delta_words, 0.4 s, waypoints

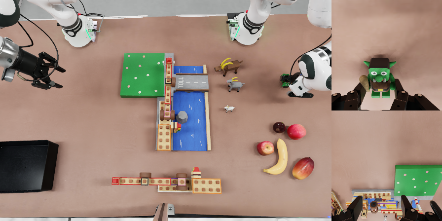R -439 714 391, 48 88 1, 0 -1 100, 68. L 673 1019 548, 5 86 50, -100 0 8, 51. Camera 1047, -2 94 33, 100 2 0

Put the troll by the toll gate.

R right 0 open 1 L left 12 up 40 near 3 cw 1 tipleft 1 close 41
